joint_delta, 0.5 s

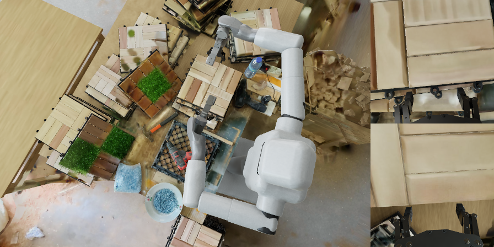R joints 100 76 -125 -66 20 -8 69, 375 -530 121, 2 16 -99, 99 -13 0, 72. L joints -77 2 96 -79 -54 47 -29, 341 -202 118, -7 -49 -87, -99 14 0, 72. Camera 364 106 1470, 5 -16 -99, -96 -29 0

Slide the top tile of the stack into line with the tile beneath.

R496481503497508496501500 L502520495474496507505501
